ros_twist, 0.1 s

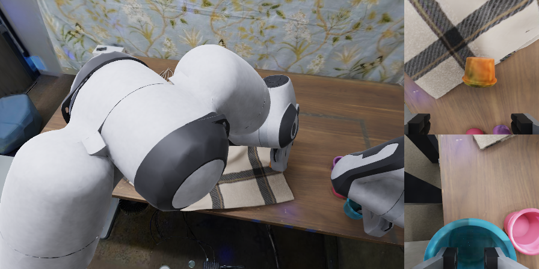R 347 -395 105, 1 1 -100, 100 -9 1, 24. L 477 -192 126, -7 -35 -93, 97 -23 2, 76. Camera -6 -2 807, 60 10 -80, 17 -99 0

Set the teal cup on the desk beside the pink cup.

right_twist: {linear: {x: 0.003, y: 0.003, z: -0.057}, angular: {x: 0.02, y: -0.02, z: 0.00}}
right_gripper: {position: 0.055}
left_twist: {linear: {x: 0.019, y: 0.010, z: -0.023}, angular: {x: 0.32, y: -0.07, z: -0.06}}
left_gripper: {position: 0.078}
